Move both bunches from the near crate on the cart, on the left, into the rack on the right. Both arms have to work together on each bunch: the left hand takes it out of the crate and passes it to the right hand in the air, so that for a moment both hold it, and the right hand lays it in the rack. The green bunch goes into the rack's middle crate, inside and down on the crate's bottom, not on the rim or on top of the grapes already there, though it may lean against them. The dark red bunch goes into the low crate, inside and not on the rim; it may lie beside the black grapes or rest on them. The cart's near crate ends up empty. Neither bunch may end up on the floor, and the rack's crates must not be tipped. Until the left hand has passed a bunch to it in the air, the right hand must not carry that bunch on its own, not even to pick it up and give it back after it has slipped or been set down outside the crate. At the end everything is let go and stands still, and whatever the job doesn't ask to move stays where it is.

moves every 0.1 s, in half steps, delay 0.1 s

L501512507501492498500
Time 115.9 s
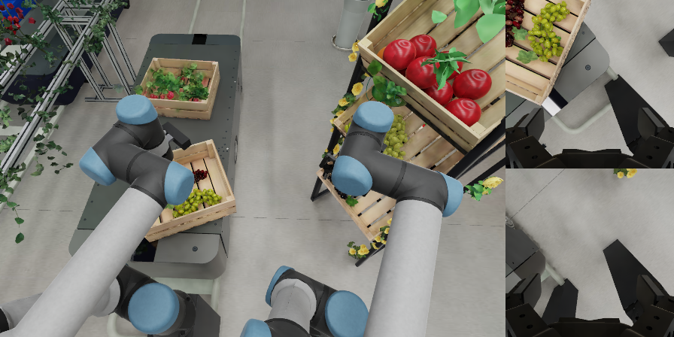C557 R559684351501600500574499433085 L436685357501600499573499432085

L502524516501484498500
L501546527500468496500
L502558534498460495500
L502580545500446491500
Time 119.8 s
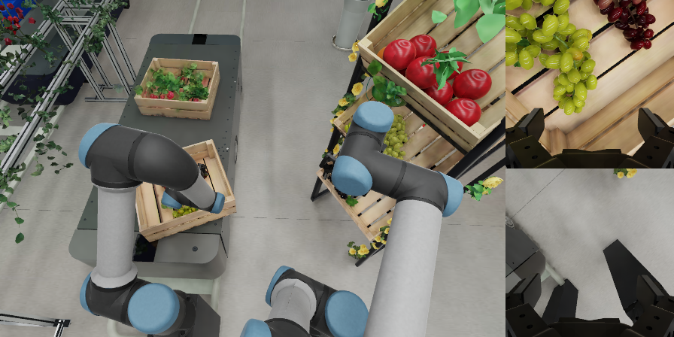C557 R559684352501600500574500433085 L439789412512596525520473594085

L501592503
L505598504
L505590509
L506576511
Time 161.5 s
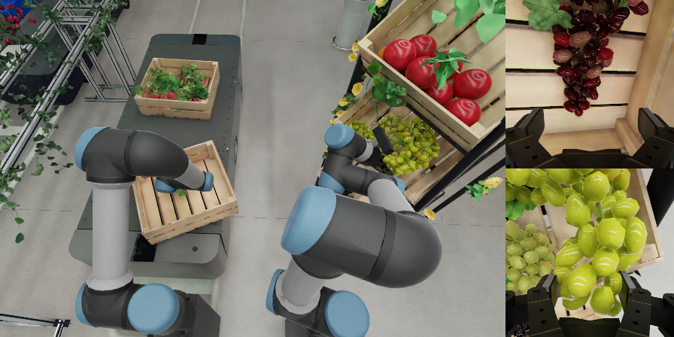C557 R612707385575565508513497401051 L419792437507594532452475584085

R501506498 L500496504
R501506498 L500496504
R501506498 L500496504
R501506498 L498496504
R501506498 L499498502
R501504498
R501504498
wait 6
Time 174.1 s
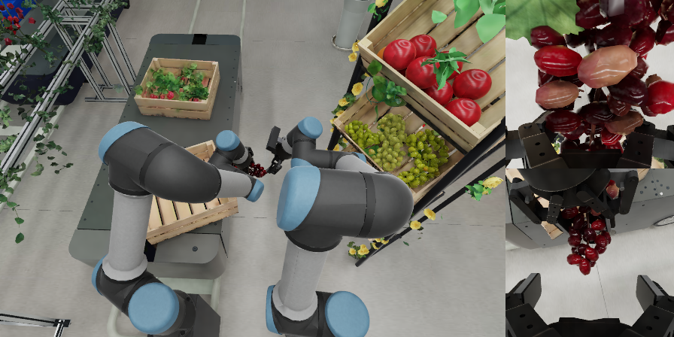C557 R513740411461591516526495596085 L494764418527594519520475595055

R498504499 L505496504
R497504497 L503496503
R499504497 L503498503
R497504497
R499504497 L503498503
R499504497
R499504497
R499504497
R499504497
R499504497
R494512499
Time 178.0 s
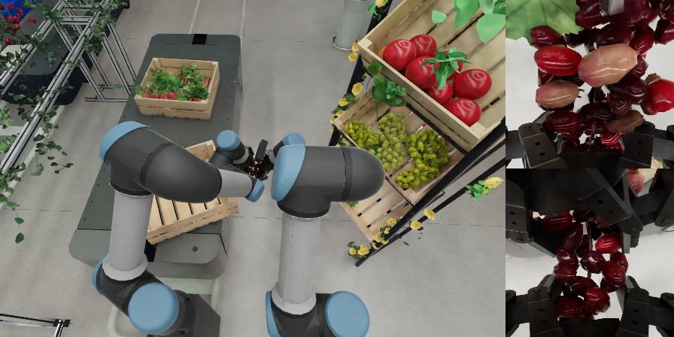C557 R501765416458590516526495596048 L495764418527594520520475595054

R500502496
R498502495
R498502495
R498502495
R498502495
R498502495
R500502496
R498502495
R498502495
R498502495
R498502495
R498502495
R498502495
R498502495
R498502495
R498502495
R498502495497500501460 L500498500500500500531
R498502495 L500498500500500500531
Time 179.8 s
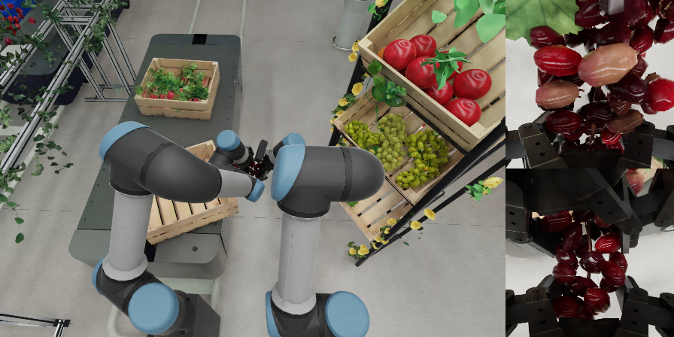C557 R501765416459590516526495596047 L495764418527594520520475595054

R498502495 L500498500500500500531
L499498502500500500525
L499498502500500500513
hold
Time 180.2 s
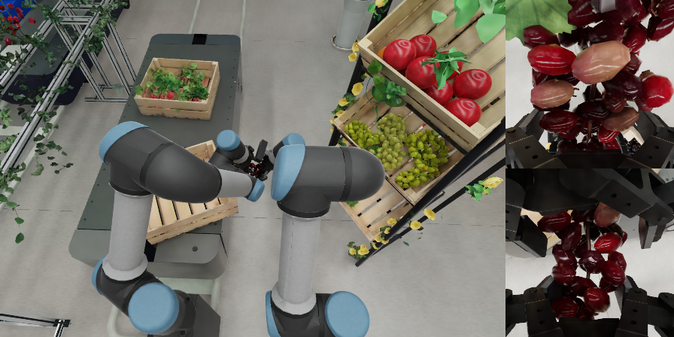C557 R501765415458590515526496596046 L495764418527594520520474595085

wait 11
L495488496
L492478494
L487456490
L483446488
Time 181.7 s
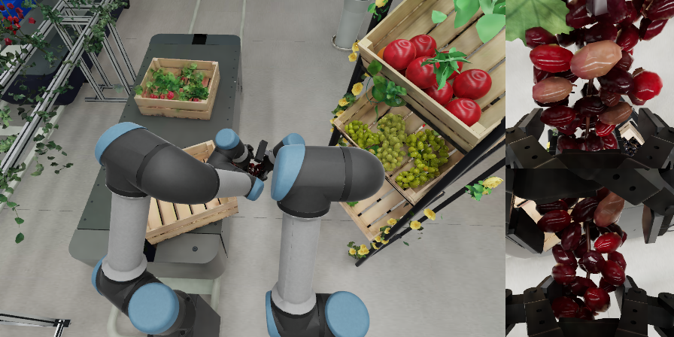C557 R501765415458590515526496596046 L494761418527594520520474595085

R508506501500510500490 L476418480
R517512501501520498490 L469400477
R530526501501536498490 L443390476
R539534500501546498490 L421394480
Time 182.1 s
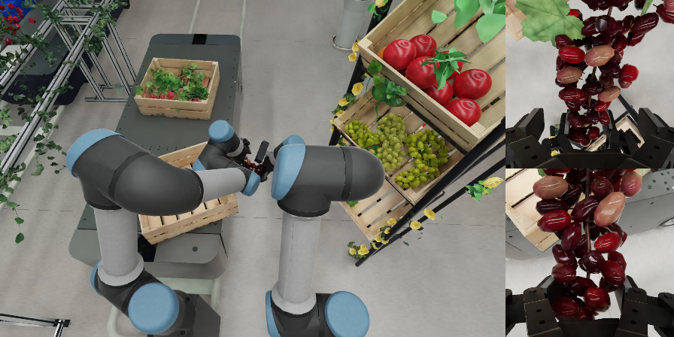C557 R503767415461590520536495593046 L488743414527594520520474595085

R553544500501560498490 L408426490
R559548500501568498490 L410454495
R563552497501574498490 L430482499
R562554499501574498490 L451488498
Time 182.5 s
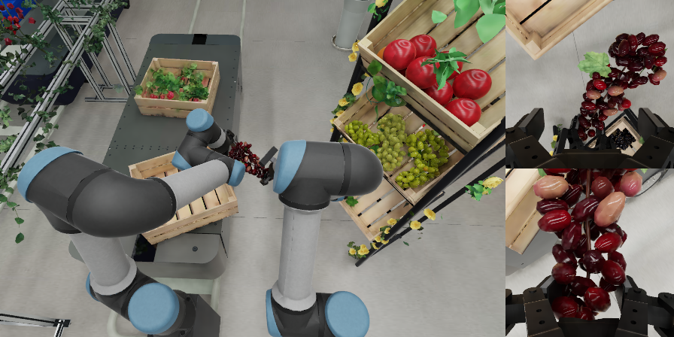C557 R513775415472590534570494572046 L472732413527594520520474595085

R563554497502572496490 L478498499
R564554498502572496490 L492502499
R563552497501572498490 L499504497
R563552497501574498490 L501504498
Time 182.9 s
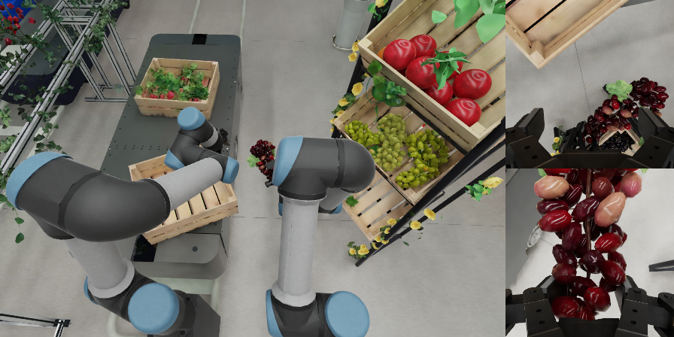C557 R524784415492590544594492533046 L470731413527594520520474595085

R561552497501572498490 L501504498
R561552497502572496490
R560552498503572497490
R560552498503572497490
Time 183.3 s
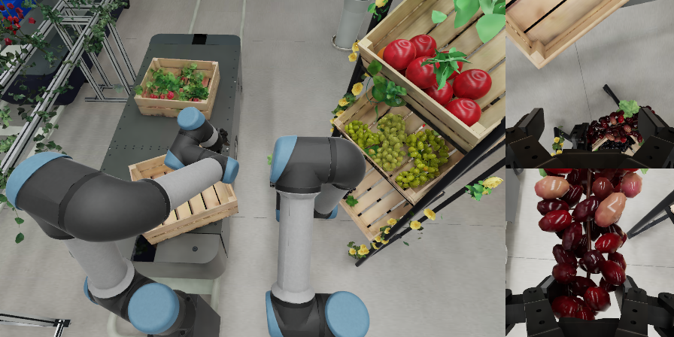C557 R535793414513589543599491489046 L470731413527594520520474595085

R560552498503572497490
R561550497501572498490
R561550497501574498490
R561550497501574498490
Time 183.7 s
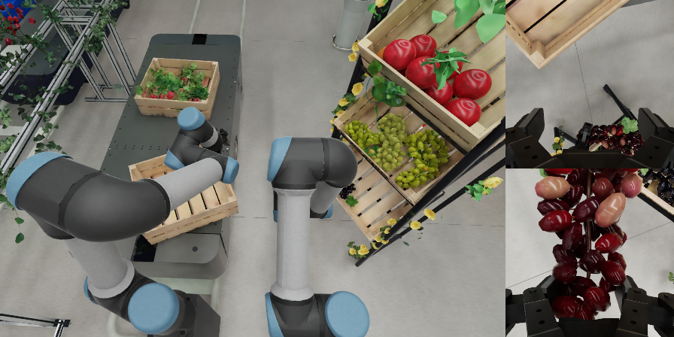C557 R546802414532589533584490446046 L470732413527594520520474595085

R563552496502572496490
R564552494502572496490
R579548494505572494490
R593544493508572493490
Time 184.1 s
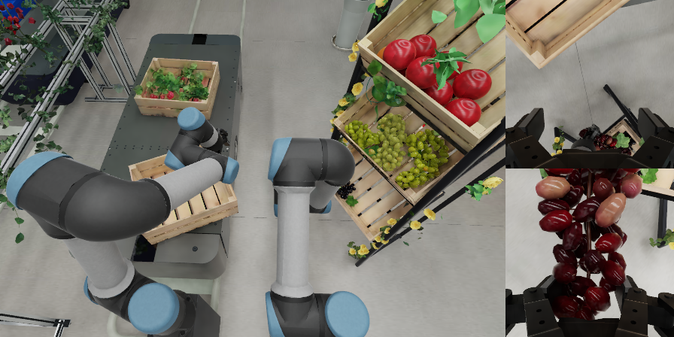C557 R557811413545588517551490415046 L470732413527594520520474595085

R621532493512566488490
R640524491515560485490
R654508490517546481490
R652500489517536481490
